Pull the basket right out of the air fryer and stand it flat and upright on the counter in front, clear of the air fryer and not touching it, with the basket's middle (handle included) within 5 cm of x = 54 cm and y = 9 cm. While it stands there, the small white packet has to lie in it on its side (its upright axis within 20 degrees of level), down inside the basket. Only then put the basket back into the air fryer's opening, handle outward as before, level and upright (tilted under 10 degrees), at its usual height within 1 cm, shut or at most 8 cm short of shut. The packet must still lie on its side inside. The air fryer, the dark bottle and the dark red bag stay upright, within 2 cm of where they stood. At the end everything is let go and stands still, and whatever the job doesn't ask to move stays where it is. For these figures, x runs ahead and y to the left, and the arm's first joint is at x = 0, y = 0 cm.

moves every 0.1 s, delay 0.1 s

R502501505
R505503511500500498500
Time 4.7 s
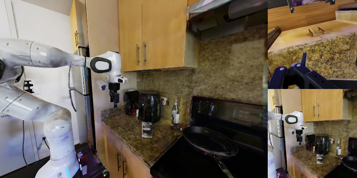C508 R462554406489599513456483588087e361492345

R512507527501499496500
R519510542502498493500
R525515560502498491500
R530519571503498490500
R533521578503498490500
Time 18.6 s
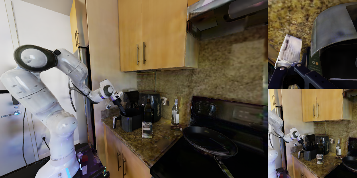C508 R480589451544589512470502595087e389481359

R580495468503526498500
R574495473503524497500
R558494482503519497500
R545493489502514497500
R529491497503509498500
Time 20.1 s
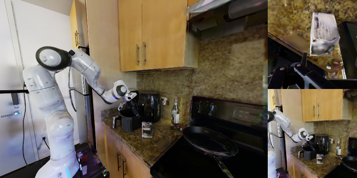C508 R511588437549587498504500600087e399480372

R496500499
R496501499
R496502499
R497502499
R497502499
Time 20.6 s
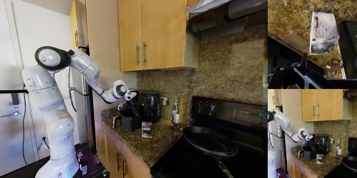C508 R510588438549587498504500600087e399480371

R498501499
hold
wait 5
R502504500
R504508499
R510519498
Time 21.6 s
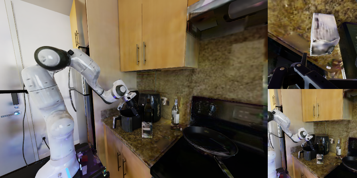C508 R510588437549587498504500600087e399480372

R516529499
R523540501
R526544502
R526538504
R526533506
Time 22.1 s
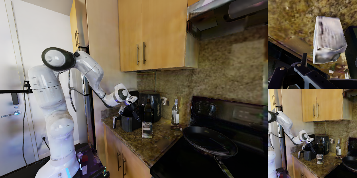C508 R512597435549587497504501600087e404480376

R525527507
R524523507
R522520507
R520518506
R517513506
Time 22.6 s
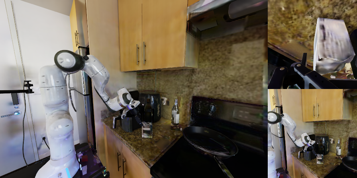C508 R517606435548588497504501600087e412482382

R515512506
R515512506
R515513506
R515514505
R515514504
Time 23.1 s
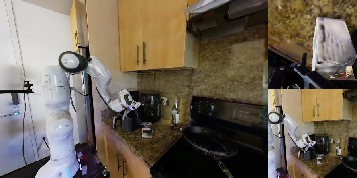C508 R519608435549587497504501600087e415483384

R513513503
R512511503
R511508503
R510507503
R510506503
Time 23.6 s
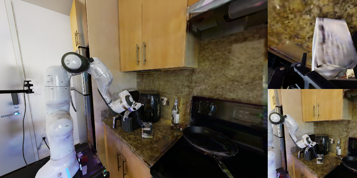C508 R520610436549587497504501600087e417484386

R508506503
R506504503
R503502503
R500500503
R499499503
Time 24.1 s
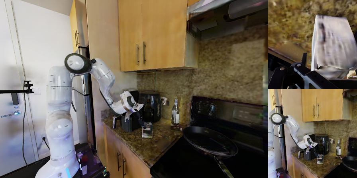C508 R523612436549587498504500600087e419485388

R498498502
R498498501
R498498499
R498498498
R499498498
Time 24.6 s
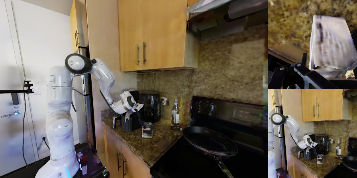C508 R523612437549587498503500600087e419485388

R498498498
R498498499
R498498499
R498499499500500500460
R498499499500501500460
R498500498500501501460
R498500498500501501460
R498501497499500501460
